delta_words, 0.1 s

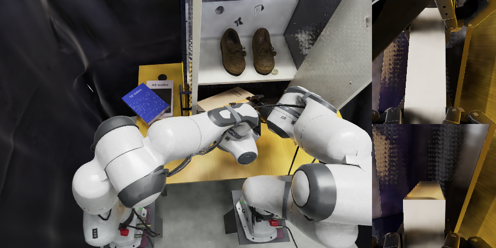R 290 886 587, -40 51 76, 17 86 -49, 44. L 202 883 552, 2 48 88, 17 86 -48, 44. Camera 1118, -2 88 47, 100 2 0

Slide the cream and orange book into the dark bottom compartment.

R right 6 down 17 away 7 tipaway 8 cw 3 tipleft 3 close 41 L left 2 down 22 away 19 tipaway 8 cw 4 tipleft 3 close 38
